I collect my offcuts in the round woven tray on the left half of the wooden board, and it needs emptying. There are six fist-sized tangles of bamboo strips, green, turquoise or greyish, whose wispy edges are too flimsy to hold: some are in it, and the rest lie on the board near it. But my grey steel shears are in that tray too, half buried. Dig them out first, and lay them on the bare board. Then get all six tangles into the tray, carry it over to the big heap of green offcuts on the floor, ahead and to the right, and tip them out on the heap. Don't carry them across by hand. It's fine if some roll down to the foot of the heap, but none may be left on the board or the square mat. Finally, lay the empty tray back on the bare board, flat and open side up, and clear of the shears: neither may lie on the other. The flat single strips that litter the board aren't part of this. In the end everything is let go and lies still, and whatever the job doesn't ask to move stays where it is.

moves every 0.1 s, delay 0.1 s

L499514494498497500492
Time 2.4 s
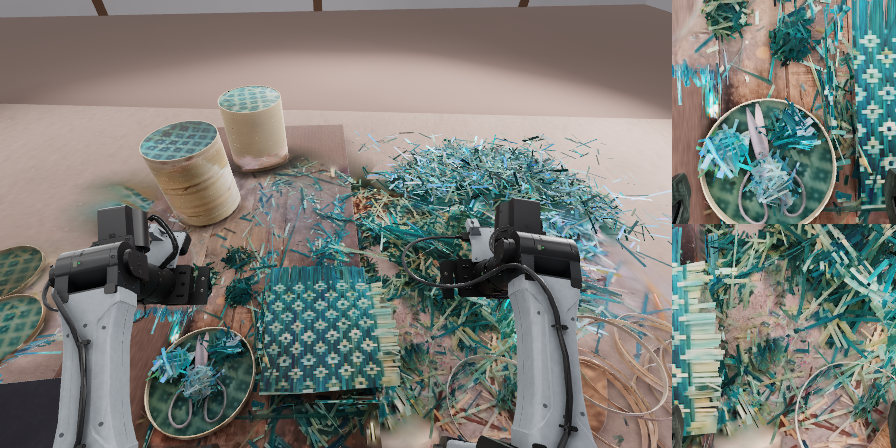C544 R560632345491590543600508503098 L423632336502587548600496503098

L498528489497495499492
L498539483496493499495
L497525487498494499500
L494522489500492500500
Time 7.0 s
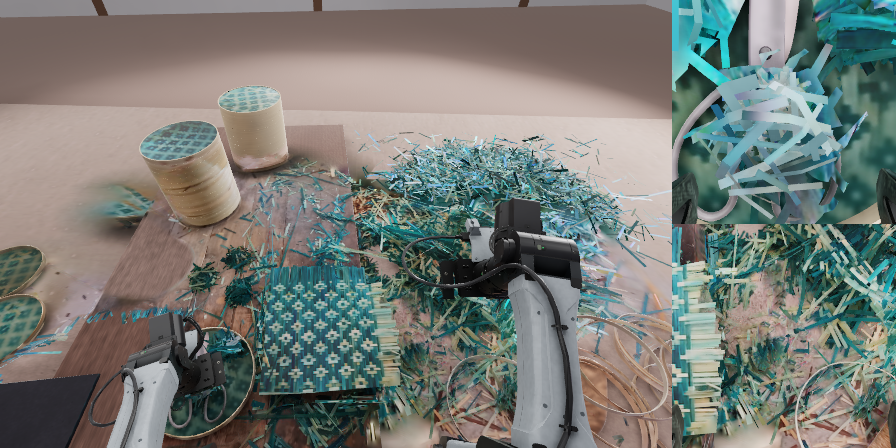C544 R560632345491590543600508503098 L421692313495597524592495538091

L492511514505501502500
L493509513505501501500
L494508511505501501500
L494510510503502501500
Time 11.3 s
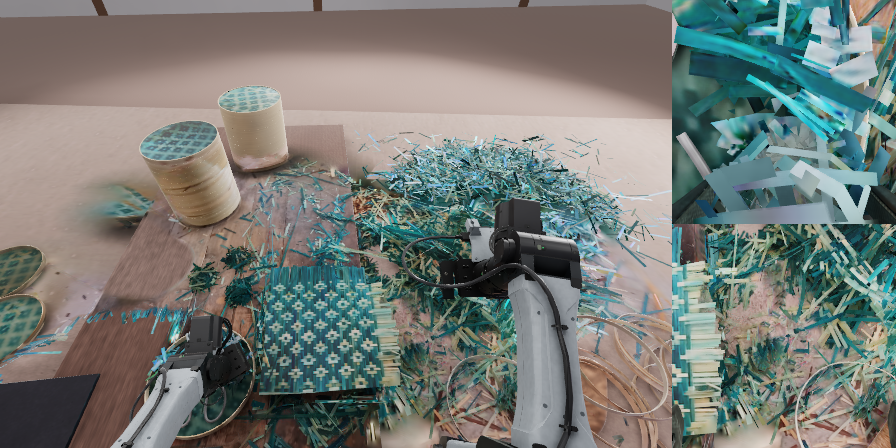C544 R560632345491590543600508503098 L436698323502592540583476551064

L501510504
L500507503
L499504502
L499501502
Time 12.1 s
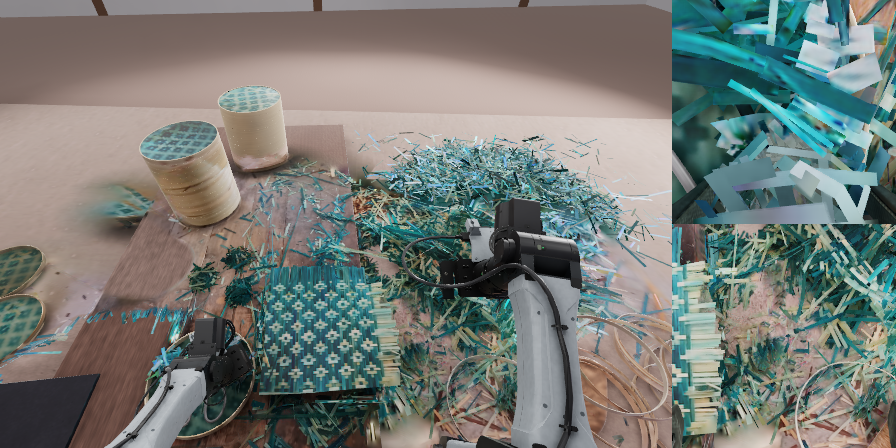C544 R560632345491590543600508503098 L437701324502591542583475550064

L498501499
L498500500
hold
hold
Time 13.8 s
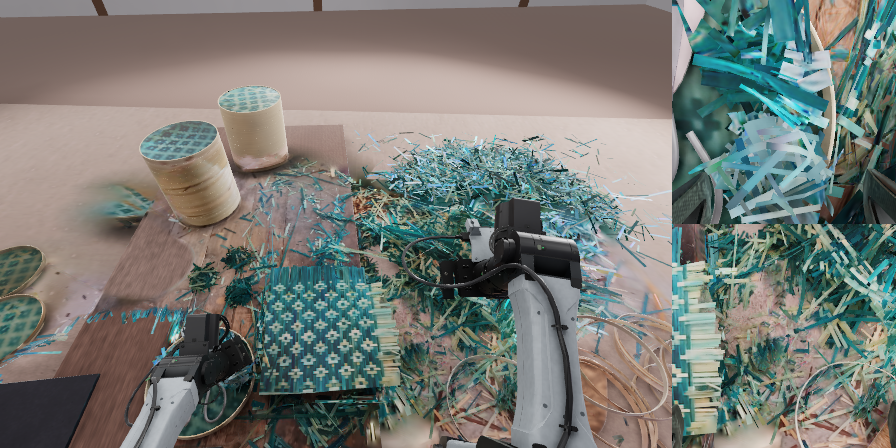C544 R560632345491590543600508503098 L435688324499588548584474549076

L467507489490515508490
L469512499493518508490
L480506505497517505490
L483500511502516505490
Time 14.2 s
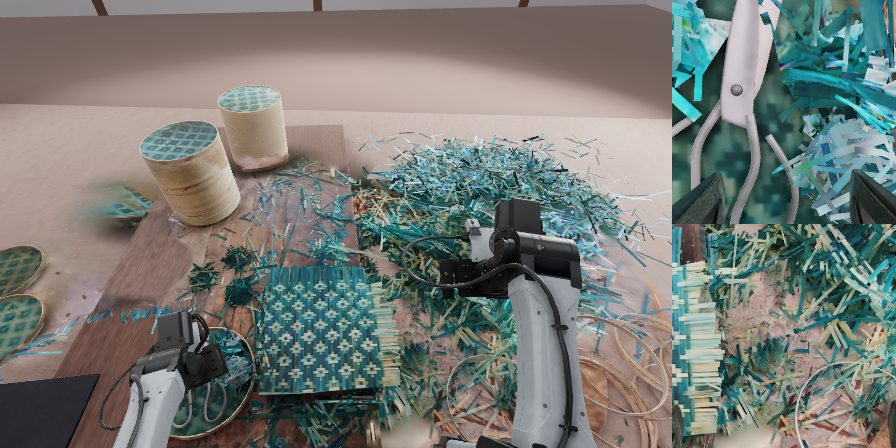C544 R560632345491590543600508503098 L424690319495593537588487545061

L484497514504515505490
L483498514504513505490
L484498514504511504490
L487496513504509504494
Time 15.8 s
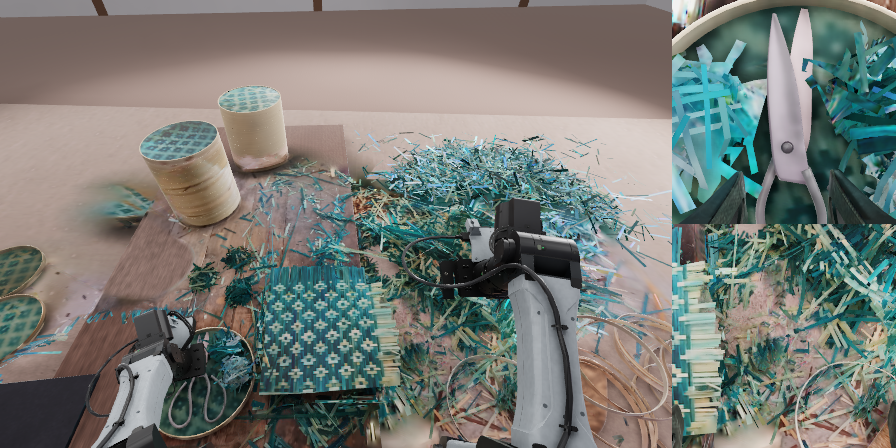C544 R560632345491590543600508503098 L412693325494591540597496525043

hold
hold
hold
hold
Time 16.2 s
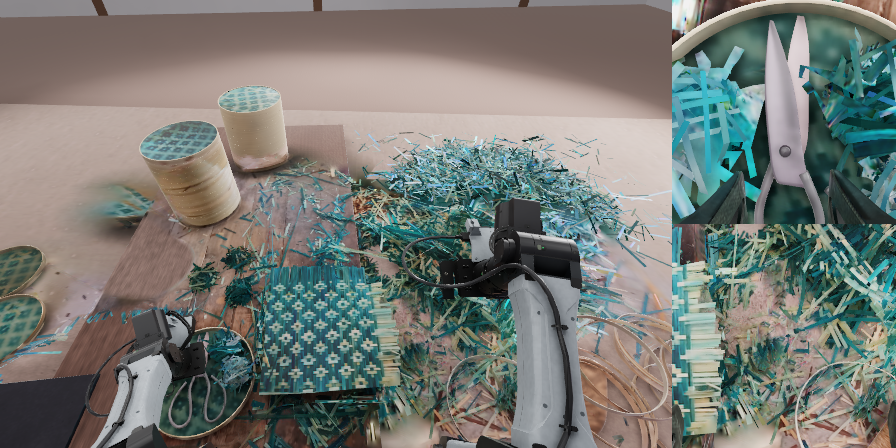C544 R560632345491590543600508503098 L412693325495591541597495524043

L500503500
L500506501
L500508501
L501511500
L502514498
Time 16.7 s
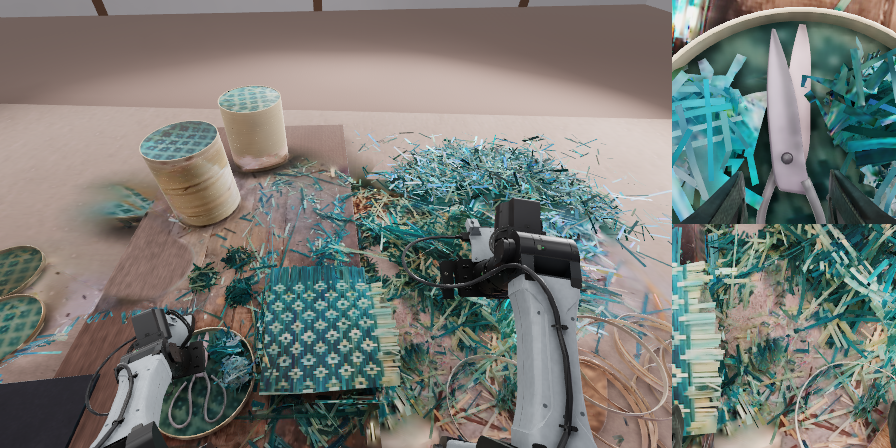C544 R560632345491590543600508503098 L411693326494590543597495524043

L503514497
L503514498
L502514499
L503513499
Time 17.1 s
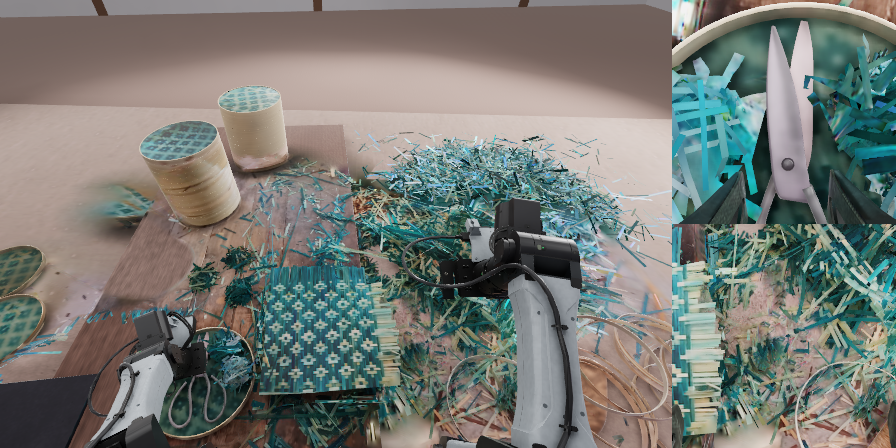C544 R560632345491590543600508503098 L411695326494590542597495524043

L503514498
L503513498
L503513498
L503514497
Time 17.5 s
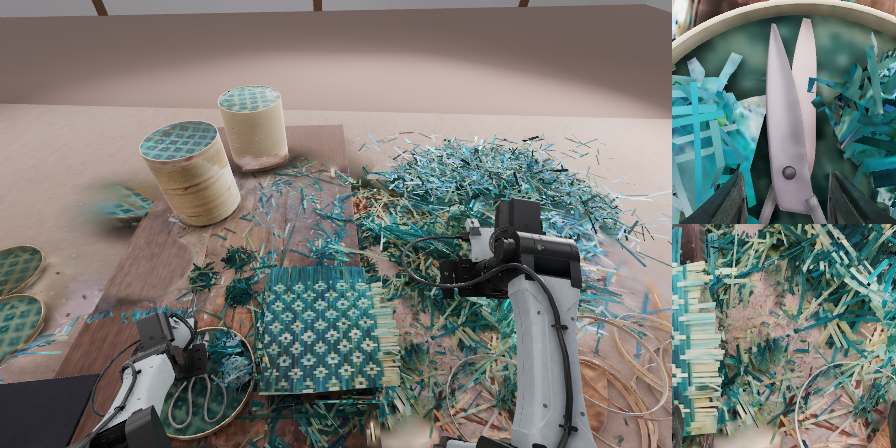C544 R560632345491590543600508503098 L411698327494590543597495524043

L503514497
L503514497
L503514497
L503514498
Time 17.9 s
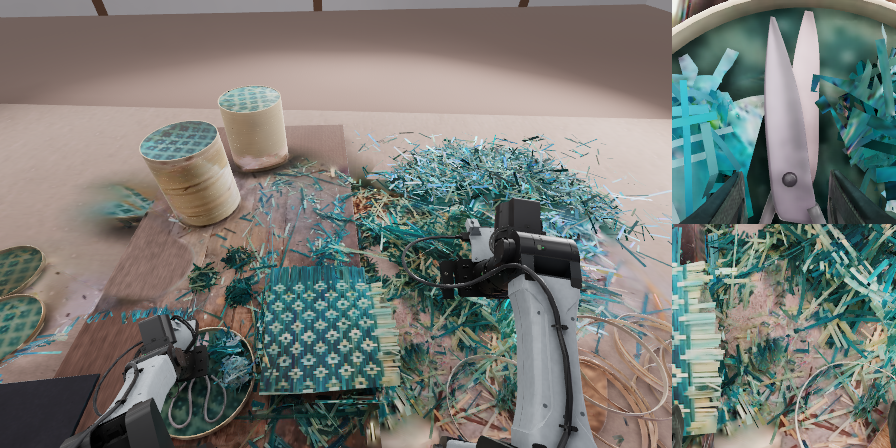C544 R560632345491590543600508503098 L411700327494590542597495524043

L503512497
L503513497
L504513497
L504513496
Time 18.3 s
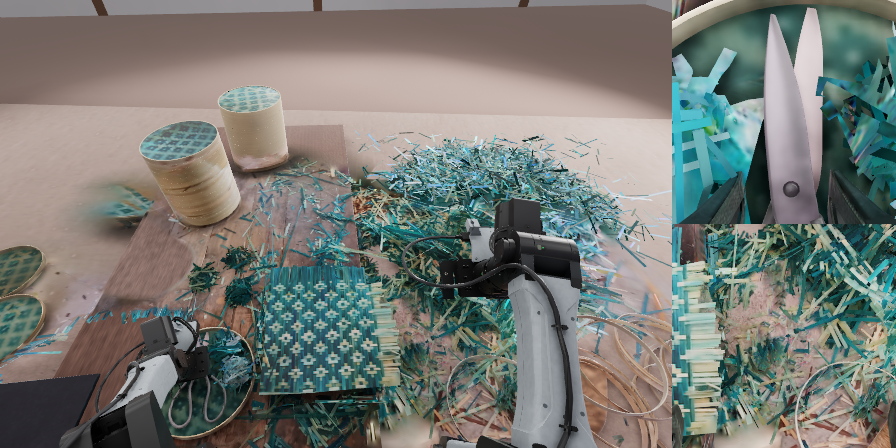C544 R560632345491590543600508503098 L411703327494590543597495524043

L504513495
L504513496
L504513496
L504514496
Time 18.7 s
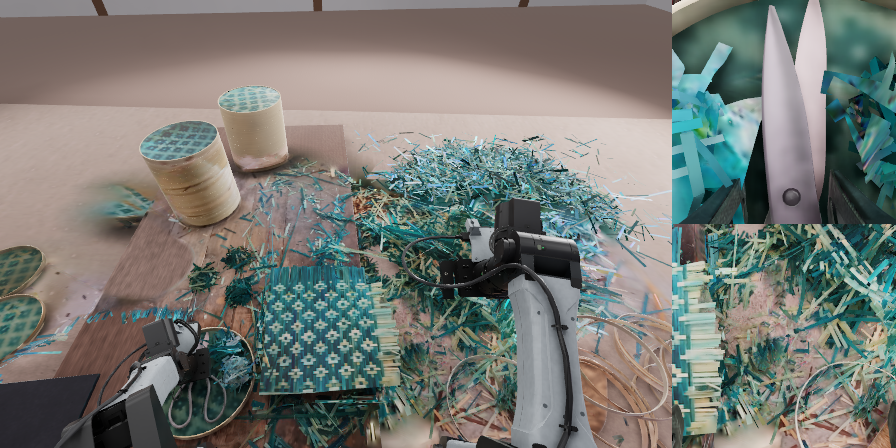C544 R560632345491590543600508503098 L411705327494590543597495524043

L504513496
L504512496
L505512494497500499500
L506511492496500498500
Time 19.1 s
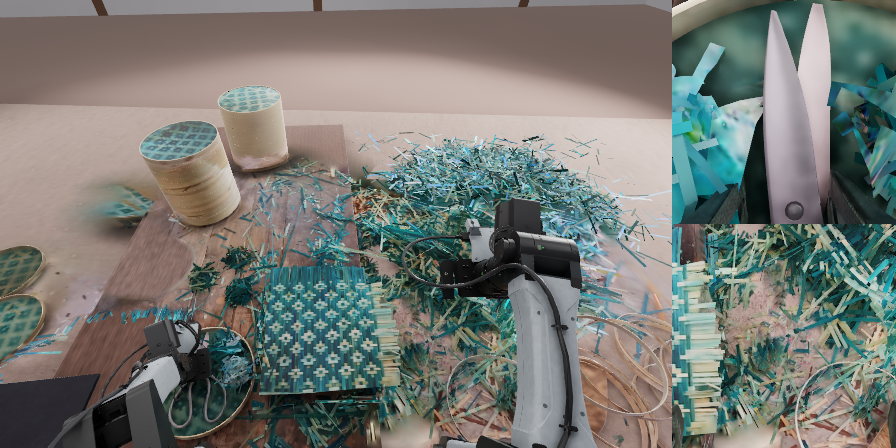C544 R560632345491590543600508503098 L410706328493589544597496524043

L500500500500500500500
L500500500
hold
hold
L502500500500500500460
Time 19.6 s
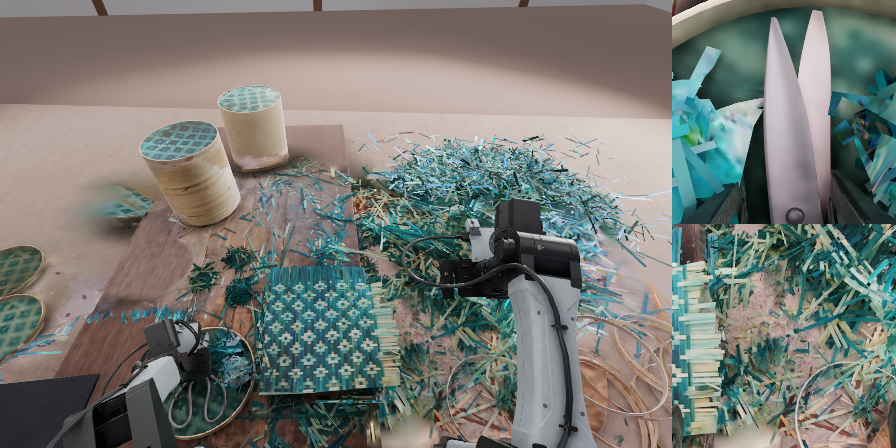C544 R560632345491590543600508503098 L410706329493589545597496524043

L502500500500500500460
L501500499499500500475
L500500498499500500475
L500489498499500500475
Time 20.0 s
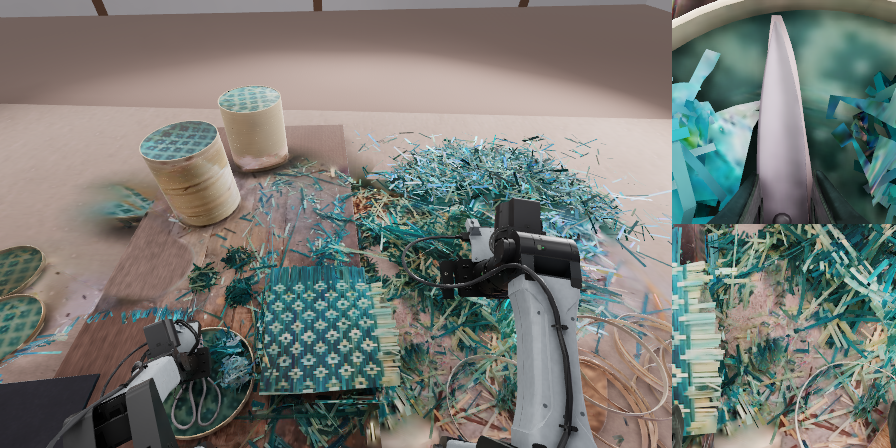C544 R560632345491590543600508503098 L410706329493589545597496523026

L500477498
L501457498
L499439501
L494432505
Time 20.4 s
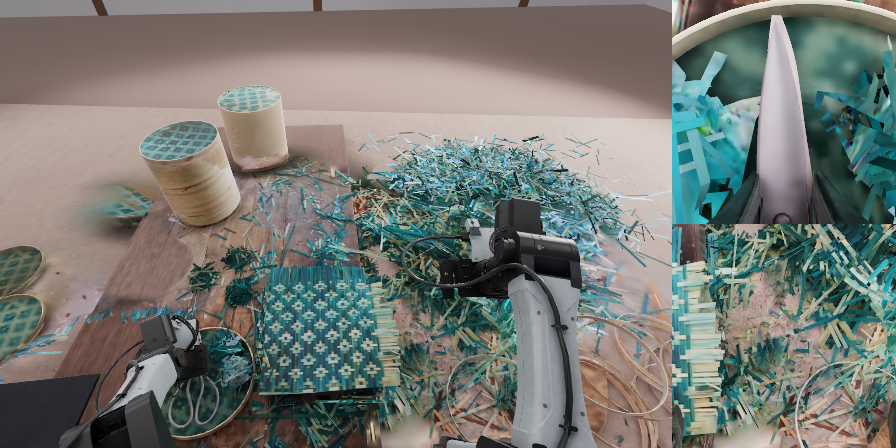C544 R560632345491590543600508503098 L410699329494589545597495523026

L491434504
L483461506497500498490
L475484509496500498490
L470502514495500497490
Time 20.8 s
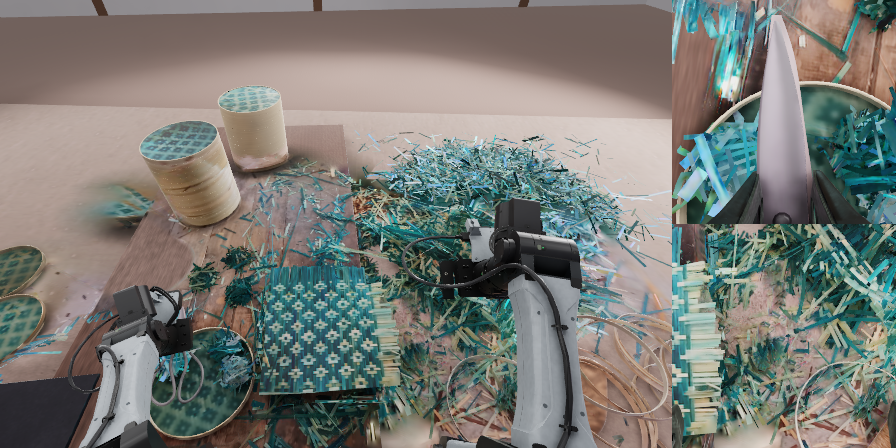C544 R560632345491590543600508503098 L405679334491587548597497524026

L477504514497502498490
L474496520
L469491525504503501490
L462492530504502501490
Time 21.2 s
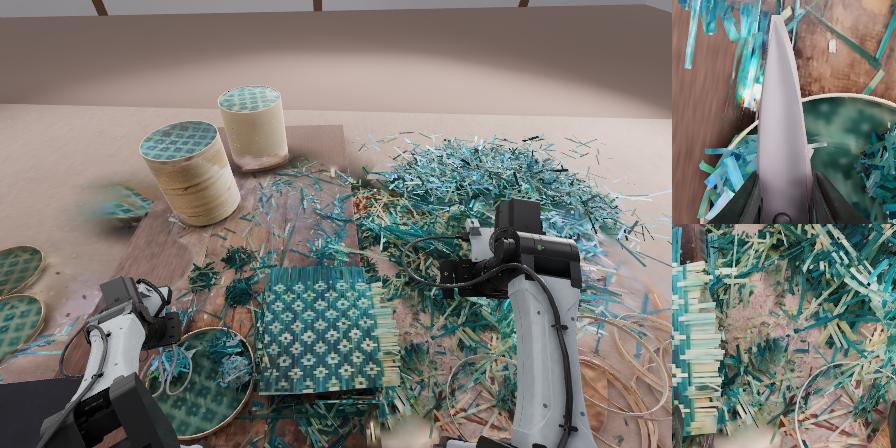C544 R560632345491590543600508503098 L398681337494591542597495525026

L469494524503502501490
L470494524503502501490
L469493526503502501490
L463494529503502501490
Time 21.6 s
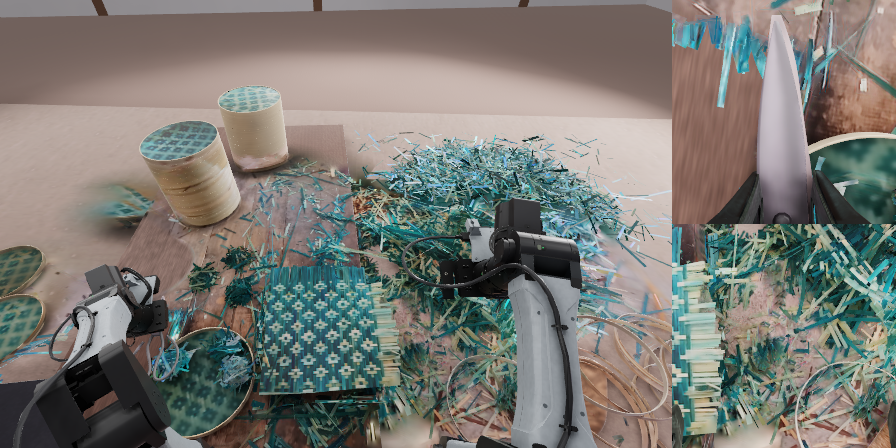C544 R560632345491590543600508503098 L387681346494591542597495525026

L470495523503502501490
L471496521502502501490
L470496522
L464496527
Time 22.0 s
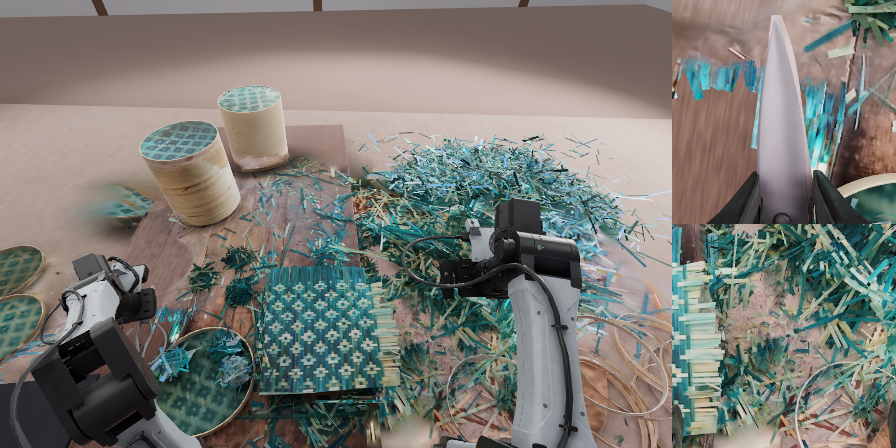C544 R560632345491590543600508503098 L377681354493590543597496525026

L471497521
L472498519
L471498519
L465497524
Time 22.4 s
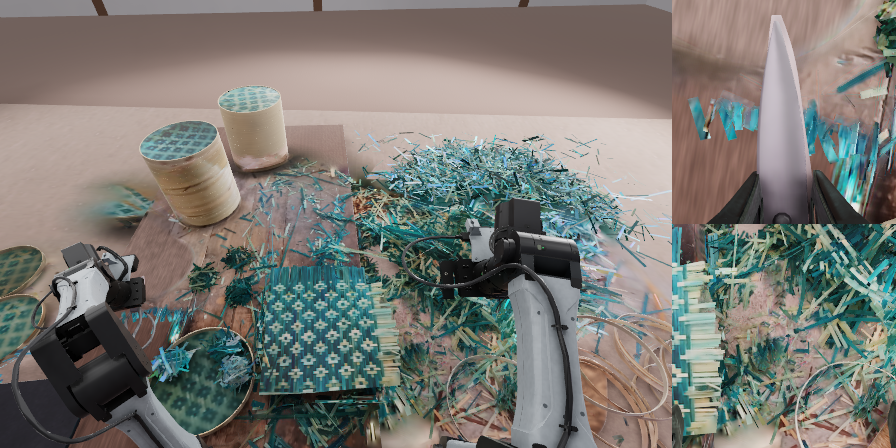C544 R560632345491590543600508503098 L367681362492590543597496524026

L474498517
L478507514
L479515514
L476518517
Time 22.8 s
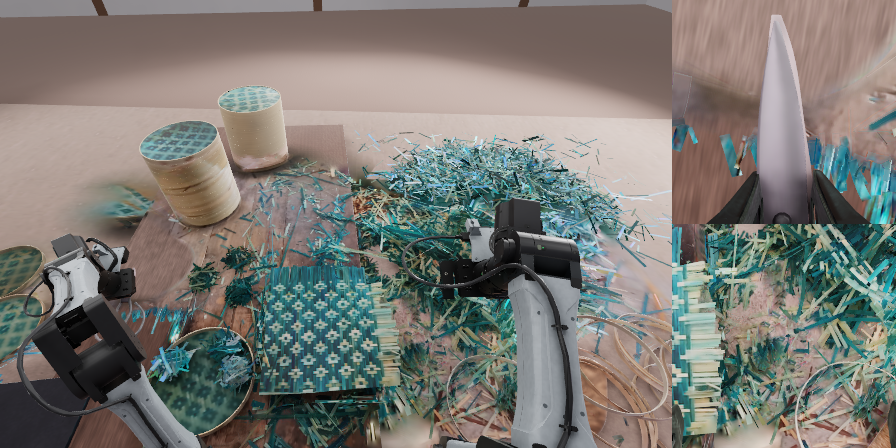C544 R560632345491590543600508503098 L358682368492590544597497524026

L482528512
L491532504
L496529502
L496529504503501500490
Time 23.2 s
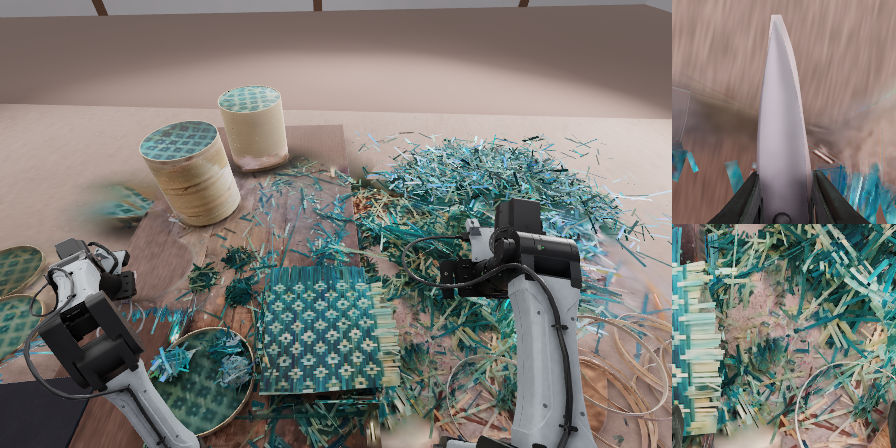C544 R560632345491590543600508503098 L354691371494591542597495524026

L494527505504501501490
L494524505504501501490
L494520504503501501490
L494516504503501501490
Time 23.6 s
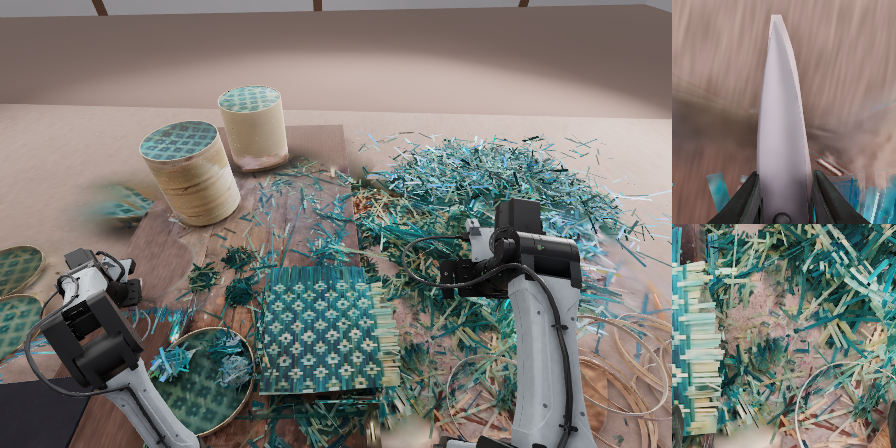C544 R560632345491590543600508503098 L354698371494591542597495524026

L495512504503501501490
L496512503503501501490
L497513502
L497514502
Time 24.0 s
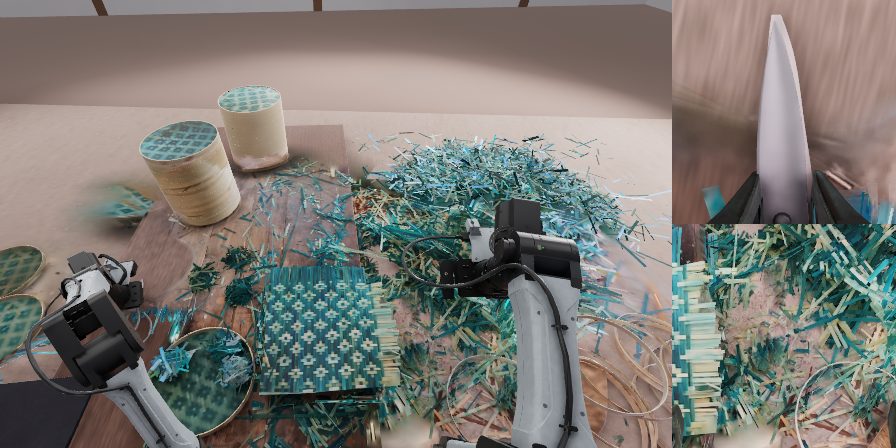C544 R560632345491590543600508503098 L353702372493590543597496524026

L497515502
L497512502
L497508501
L498505501
